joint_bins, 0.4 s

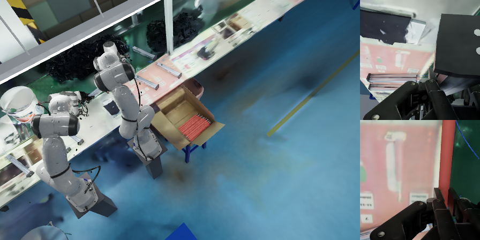R joints 9 15 -26 -125 10 139 62, 537 -437 136, 3 0 -100, 100 5 3, 14. L joints 110 -27 -143 -120 -97 138 119, 506 -167 135, 14 -70 -70, 98 19 0, 32. Camera -677 -28 1675, 34 -30 -89, -64 -76 1

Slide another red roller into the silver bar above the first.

127 130 130 132 130 127 121 0 128 128 128 128 128 128 128 1
